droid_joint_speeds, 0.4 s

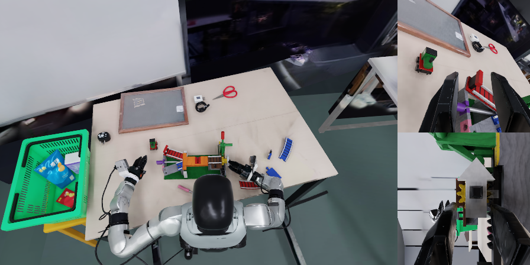R joints -11 -31 -4 21 95 69 28, 275 -95 74, 50 87 0, 0 0 -100, 34. L joints 41 64 39 -16 -107 22 -16, 268 294 175, 95 -28 -17, -11 -76 64, 30. Camera -153 31 1095, 51 2 -86, -1 -100 -2

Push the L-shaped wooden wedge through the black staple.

[-0.18, -0.46, 0.27, 0.05, -0.67, -0.04, 0.83, 0.57, 0.00, 0.00, 0.00, 0.00, 0.00, 0.00, 0.00, 0.63]
